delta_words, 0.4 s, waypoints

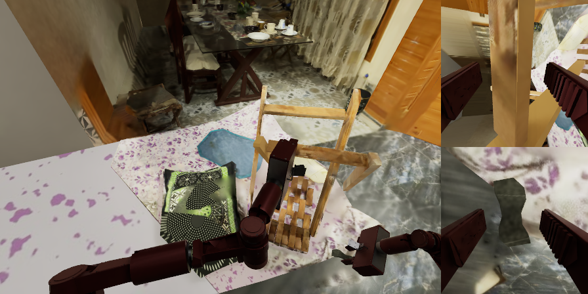R 486 891 288, -24 96 17, 59 0 81, 54. L 202 450 431, 49 17 85, 0 98 -19, 63. Base. Camera 921, -1 70 71, 100 2 0

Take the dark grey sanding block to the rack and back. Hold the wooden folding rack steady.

R down 3 away 1 tipaway 0 close 8 L right 3 away 3 tipaway 0 close 7 B500500500
